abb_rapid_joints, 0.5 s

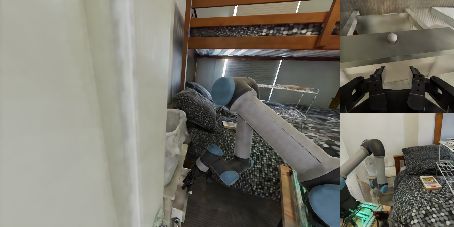R joints -203 -27 125 -204 -62 140, 536 46 -197, 40 34 -85, -40 90 17, 42. Camera 260 558 456, 59 -73 -34, -77 -63 4
MoveAbsJ [-202.7,-27.1,125.2,-203.6,-62.1,139.7], vmax, fine, tool0;
g_MoveTo 42.3;

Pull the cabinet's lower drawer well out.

MoveAbsJ [-203.2,-25.3,124.9,-203.9,-62.5,139.1], vmax, fine, tool0;
g_MoveTo 42.2;
